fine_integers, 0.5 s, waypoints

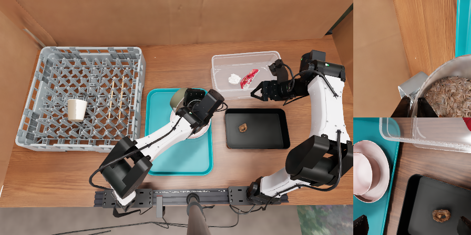R 359 -273 212, 23 49 -84, 18 -87 -46, 68. L 401 -11 174, 83 14 -53, -55 19 -81, 8. Camera 38 30 914, 32 2 -95, -3 -100 -3
35867,-27282,21218,-26103,-1609,-3687,6786,40104,-1095,17394,-14677,16485,-6444,847

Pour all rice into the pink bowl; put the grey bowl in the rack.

35887,-27303,21211,-26096,-1610,-3689,6826,37996,-2064,16686,-12265,15285,-5277,0
